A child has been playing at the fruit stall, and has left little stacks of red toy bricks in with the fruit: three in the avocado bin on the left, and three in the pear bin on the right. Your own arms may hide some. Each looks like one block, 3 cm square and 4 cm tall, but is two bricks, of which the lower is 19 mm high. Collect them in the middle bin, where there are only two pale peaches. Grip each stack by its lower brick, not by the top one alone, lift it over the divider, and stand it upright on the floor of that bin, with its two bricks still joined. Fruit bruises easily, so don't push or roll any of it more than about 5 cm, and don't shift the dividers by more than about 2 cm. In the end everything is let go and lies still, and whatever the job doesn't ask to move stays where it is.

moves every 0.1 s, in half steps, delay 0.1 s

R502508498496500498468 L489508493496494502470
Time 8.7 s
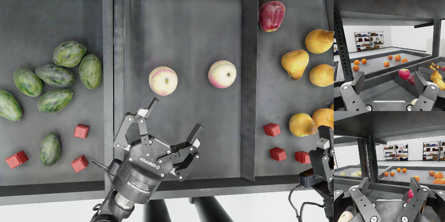C600 R597585243468487594594506533087e621574123 L523590244550492586414494550088e474573132

R506514494492500497468 L481516485490490505470
R511532487485500493479 L468530472483482507480e479486460
R515544483479500490495e545486482 L457536465479476508500e472480450
R517550481475502490500e551484482 L457542457477476508500
R510550477475500488500 L457540457477476508500
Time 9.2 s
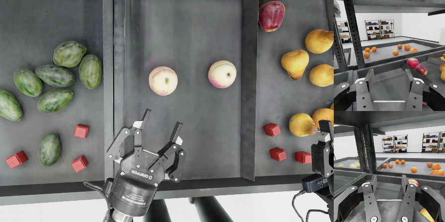C600 R600593240469503595595505531056e626572121 L514597238534508594406494535059e471570124

R512550477475500490500 L455540459474474506500e487480459
R514550479477500490500 L455540459476474504500e480480469
R514550479477500490500 L459540459476478504500
R514550479475500488500e526488494 L457542459474476504500
R514548479475500488500e524490496 L455538459474474502500
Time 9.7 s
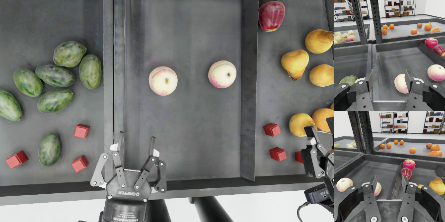C600 R604606235471527592596503530056e631570118 L502608228511531594401495513059e470566114

R515548481475500490500 L455538461476474500500e487488487
R515548481477502490500 L453538462476474498500e481490493
R515546481477502490500 L459538461476478500500
R513546481475500490500 L457536461476476496500
R515544483475500490500 L455538461475474494500
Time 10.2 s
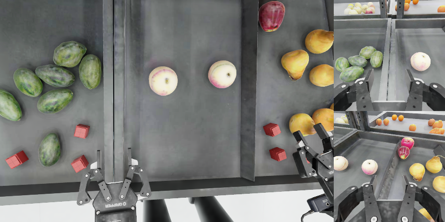C600 R608620229476551583596500528056e635568118 L490618218491552585400497491059e471564110

R515542487477502492500 L453538462476474496500
R513542487477502492500 L455538461475474494500e510502497
R513546485477502490500 L455538463477474492500e508502499
R513546485477502490500 L455536465477476492500
R515546483475502492500 L455538465477476492500
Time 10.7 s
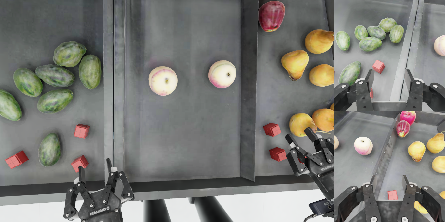C600 R612632224483570570597498526056e635569122 L478629208476571566405498469059e475565108

R515544485475502492500 L457538467479476490500
R513546487477502492500 L459544467477476488500
R511542487479502492500 L464544471479478490500
R508526493486500495500e508496525 L477526486488488495500e489506515
R506520496490500495500e512494525 L485526489489492493500e479504518
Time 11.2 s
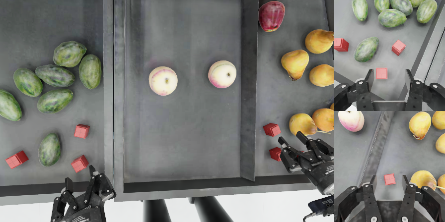C600 R615643219488583555597497525056e635569128 L469638201473584547412499452059e478567111

R510522493487500493500 L483530491489492493500
R507522491488500495500 L481530489490492495500
R506516498490500497500 L487524493492494497500
R502510498494500498500 L494514496496496496500e481500512
R498506502496500498500 L496512498496498496500e475500512
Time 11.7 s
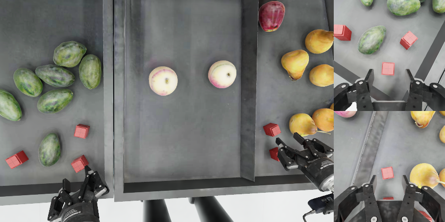C600 R618647217492588547597495525056e636568132 L466645199475589539415500447059e476568114

R500508498 L494514498
R500508500496500498500e513492515 L498514498496500498500
R502508498e517490519 L500514498496500496500
R506506502498500496500 L496514500496498498500
R506506500 L496514500496498498500e483502515
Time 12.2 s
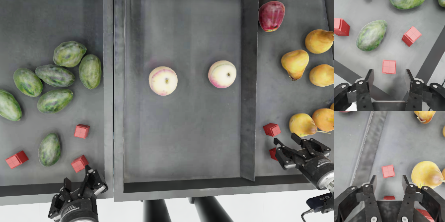C600 R618650216494590544597495524056e638567135 L465648198476590535416499446059e473568116

L498508500e483500511
Re505496510 L496502502
R498500502e505496510
R502498504
hold
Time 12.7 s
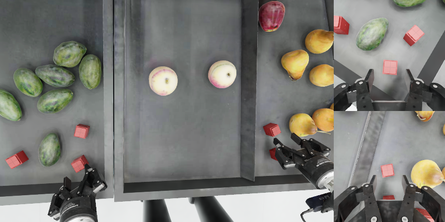C600 R618650216494590543597495524056e638567136 L465649198477591534416499446059e471569118

hold
hold
hold
hold
R497510510498500498500 L494512506494502496500
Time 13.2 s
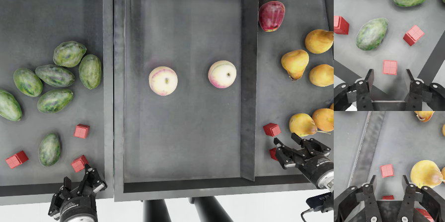C600 R618650216494590543597495524056e637567137 L465649198477591534416499446059e470569120

R493520519500498498500 L491524515489502493500
R490536523502498496500 L486538521483502489500
R491552519501498492500 L489552519475504486500
R491550511502498494500 L489546517477504488500e462502579
R492540505502498494500e482498529 L495538514481504489500e461496569
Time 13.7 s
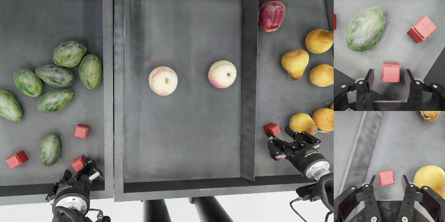C600 R617659221498590545596490525056e633568143 L464660201489598518414500448059e467571131

R496528500e494496523 L490524507488504495500
R498516502 L498514506494502496500
R500508500500498500462 L500508502496500498461
R496504498500498500463 L502502500498500498461e487494509
R498500500500500500475 L502500500500500500474e486494503
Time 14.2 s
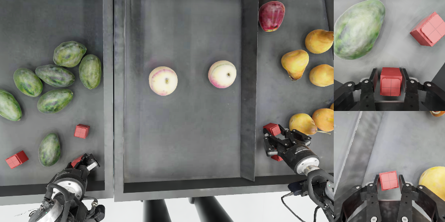C600 R617664221499589545596488526031e631568146 L463664202492599511414499449032e463571139

R500500500500500500488 L496500500500502502489
R498500498500500500488 L500500500500502500489
R498500498500500500488 L500500500500500500489
R498490498498500502490 L500488500506500504490
R500480496498500504490 L500476502513500507490
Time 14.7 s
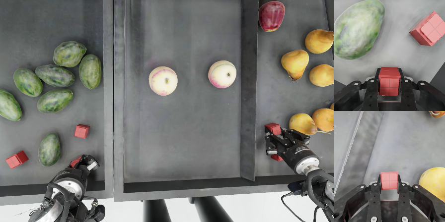C600 R616663221499590544596488526031e632567146 L463663202490599513414498450032e462570137

R502458496497500510490 L502456498521500510490
R501444492495500514490 L502440496527500516490e522496418
R504442498497500514490 L506442494527500514490
R504452496497502512490 L509450491523500510490
R504474496e528484498 L506472494512500505490
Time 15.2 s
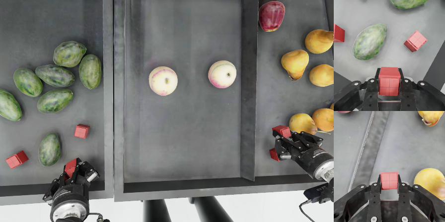C600 R616650221489590542596499526031e639564143 L462649203478591535414498450032e465569125

R502494498e516488503 L508494493
L504500498
L504500500
L504500500
L504500500
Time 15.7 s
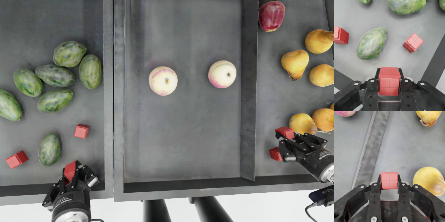C600 R616649220489590541597500526031e642563143 L463648202478591536414499449032e466568121

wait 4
R494494500502498500490 L508492503502504502490
R488488499 L517482507504506504490
R472482498504498502490 L533472515506510504490
R459480493504498502490 L546466523508514503490
R447482494504498504490e502498500 L554470526508516503490
R443484494504498504490e503496508 L558478526506518502490
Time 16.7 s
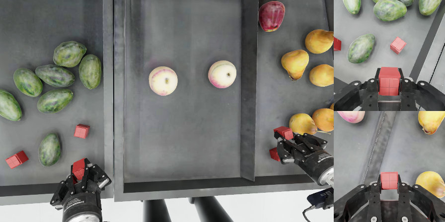C600 R609645220487588545596500527031e641564142 L472642206479588543409498459032e471569120

R448486498504496500490 L560484529506518500490
R444486502504496502490 L559486534504520502490
R438492499 L561490531502520502490
R440496497500496502490e486502521 L563492533502520500490
R439498495e488498527 L561496531502520500490
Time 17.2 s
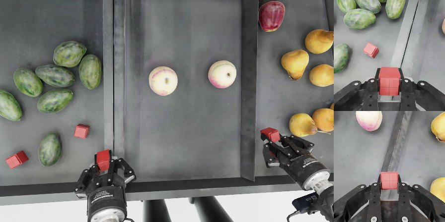C600 R596643220486588546596500529031e638565144 L487639213487586549403499475032e474572124

R442496502500494500490 L561498533502520500490
R440502501 L561502531500520500490
R444508498500496500490 L561504533498520500490
R448520498498496500490e472502526 L559512532494518500490
R450526500e470498532 L559518532492518501490
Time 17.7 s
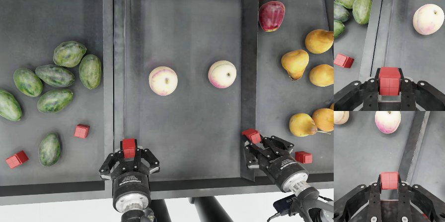C600 R582645220484588545595500532031e631566149 L503640220495587548400499492032e476574135

R460534501498496498490 L554528528488518501490e508506572
R464540499 L548538526484516499490e502500582
R474544500496498498490 L530548526478512504490
R480548498494498498490 L522554522476510504490
R486544499 L509554517476508506490
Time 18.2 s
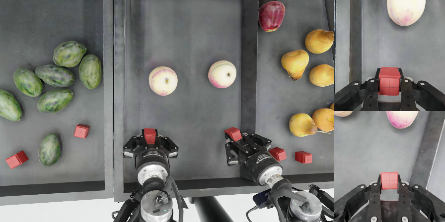C600 R575655220485589543594500534031e622567155 L515652224502595532400500505032e480574153

R490538499496500498490e472494524 L501552514476504506490
R494530498e478492524 L499544510478502504490
R496522504 L501534510484502503490
R496516500 L497522508490502503490
R496510498 L498514506494500502490e505482536
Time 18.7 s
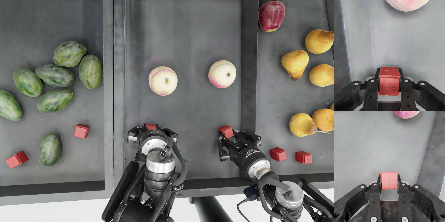C600 R574663220486590541594499533031e616566159 L516663225500599515400499507032e484570169

R496504498498498500518 L496506504498500502519e494484529
R496502498498498500518 L489500509500502504519
R494500500500500502513 L488498507500500502514
R494498498 L494496504
R496486496 L494486502506500502500
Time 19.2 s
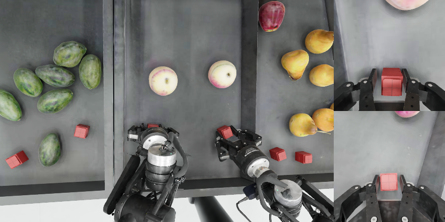C600 R574663221486590541594500534047e617565159 L516663225500599514400499507049e483568171

R496476496e526492504 L494476502510500501500e460498495
R500458496502500502500e542490501 L494458498518500499500e449510462
R502438500506498502500 L484442503528502500500
R510432495506498504500 L483440493528500496500
R517436489506500504500 L481444483523498492500e463514417
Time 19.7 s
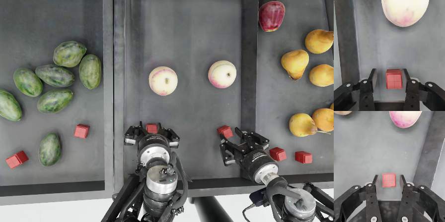C600 R574651220484589544594499535047e626564158 L515651226501594533400499508049e476572160

R535450479 L463446493524502496500
R546462472502502504500 L449452494522504498500
R558480467 L441464491516508501500
R561492465 L435472489512508501500
R561498465500504500508 L429482491508508501505e423462484
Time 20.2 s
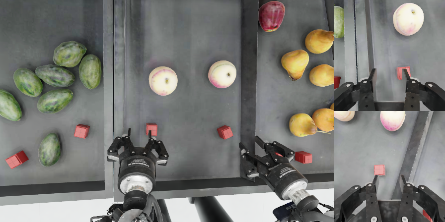C600 R587642214484587546594500534047e641560151 L504640225506587549401500513049e462569146

R564500467500504500508 L425490492504508502505e425456492
R561502465498502500505e546474470 L423498492502508504500
R563504465 L425502492500508502500
R561508463498502500500 L425506492498508502500
R563512461496502500500 L421508492498508504500
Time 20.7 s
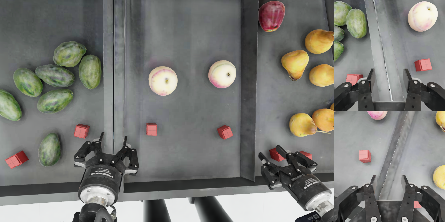C600 R603642207485587547595500532055e652554144 L487639222511586550402500520053e447560144

R561514463494502498500 L423514492498508504500e453452512
R558516465494502498500 L427516492496506504500e461456517
R536512477 L452510496496504506500
R533514479496502498500 L464512501496504504500
R529514480 L468516498496506502500
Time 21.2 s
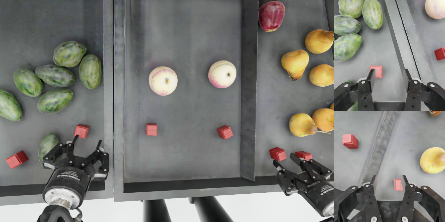C600 R614645201486589544595500530055e658549139 L474643220512588546403500526053e439552145

R533516479496502498500 L460514501
R527514480 L470512500498502502500
R515508487 L480508502
R511508487 L484506503498502502500
R511508489498500500500 L486506501e495492514
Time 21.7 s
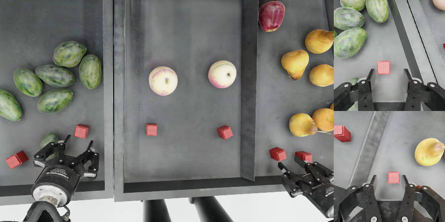C600 R620647198487589543595500530055e659548138 L468646220512589544404499528053e438550147

R513508489 L484508501498502502500e495492514
R513508489496500498500 L484508501
R513508489 L484508503498500502500
R511508489 L486508503
R508504493 L492504503
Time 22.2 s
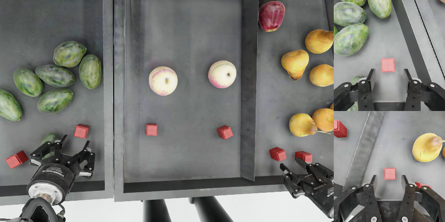C600 R623649197488590541595499530055e660547137 L465648219512590542404499529053e438549149

R504504494
R500502494
R500502494
R500502494
R500502494
R498502496
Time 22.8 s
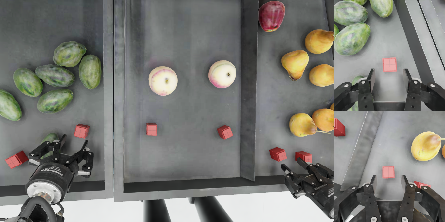C600 R624649196488590541595499530055e660547137 L465648219511590543404499529053e438550149

hold
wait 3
R497510510 L503512510
R494522521 L508522519
R492538527 L510540523
R492550529 L510554521
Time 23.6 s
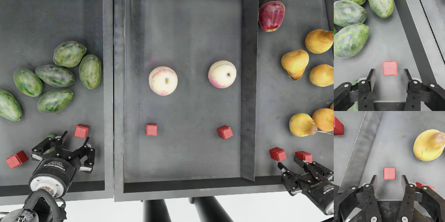C600 R623654198487591541595500530055e657550139 L466653223512590543404498529053e441553152

R495550518 L507552512
R499542512 L505544508
R501528508 L500530504
R501516508 L500518502
R501506508500500500464 L500508500498500500466
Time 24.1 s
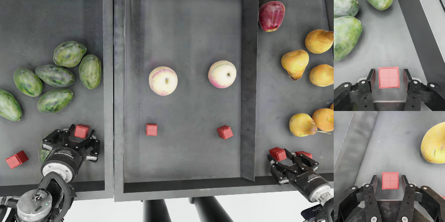C600 R622664200488591540596500530055e651556142 L467663224512590543404499529053e447559156

R500500506500500500464 L500502500498500500466
R500498506500500500475 L500500500500500500477
R502498506500500500488 L500500500500500500489
R502498506500500500488 L498500500500500500489
R502498506500500500488 L498502498500500500489
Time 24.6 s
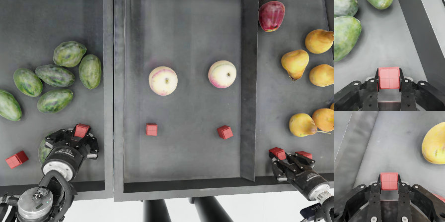C600 R622664200487591540595500530031e651556142 L467663224512590542404499529032e447558157

R500488504 L500490500
R500478502 L500476500
R500454504 L496454500
R502436506 L494438500
R502436506 L496438500
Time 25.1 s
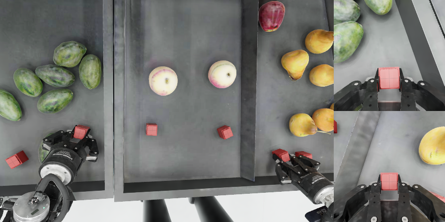C600 R622656200487591539595500530031e654553142 L467655224512590542404499529032e444556155

R500446506 L496446500
R500470504 L498470500
R500488506 L498490500
R502496504
R502496504
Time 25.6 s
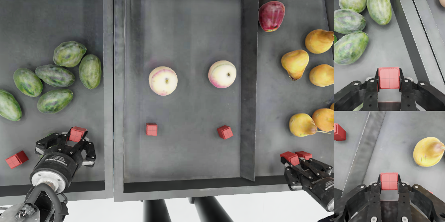C600 R622650200487591540595501530031e658548140 L467649224512590542404499529032e440551153

R502496504
R500498504
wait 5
R492492503504500500490 L508490499502500500490
R482486503 L516480497504498498490
R462480503506498504490 L535472491506498498490
R450478502506496504490 L549468486508496497490
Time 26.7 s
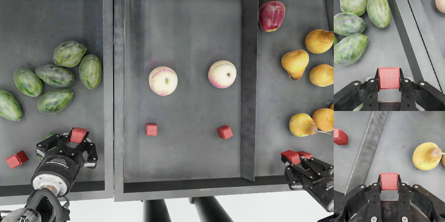C600 R619646202487589543595499530031e658549140 L470645224511589545404498528032e439551150

R438482503504496504490 L565472483506496496490
R436486505504496504490 L569480481504496496490
R434488507 L573486480504496498490
R434492507502496502490 L573490480504496498490e520522496
R433494509 L577494480502496496490e524526500
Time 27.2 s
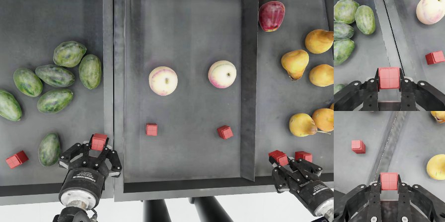C600 R603643204484587546595500533031e653553142 L485639220510586550403498523032e443556146

R435496509500496500490 L573494484500496498490
R432500507500494500490 L577498486500496498490
R433502509 L577502484500496498490
R438510509498496500490 L575510484500496498490
R438516509 L573516486500496498490
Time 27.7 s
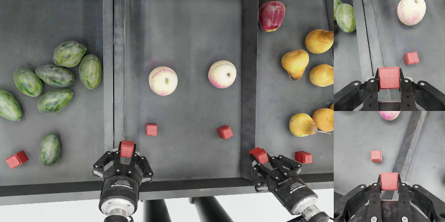C600 R587643207483587546593500536031e643560147 L502640216507586550402498518032e452564145

R444528506498496500490e449528512 L565528487498496498490
R446536504496496498490e445526512 L561538485494496498490
R458548501494498498490 L547552486492496501490
R466554503 L539558489494496500490
R480554502496498498490 L528560494494500500490
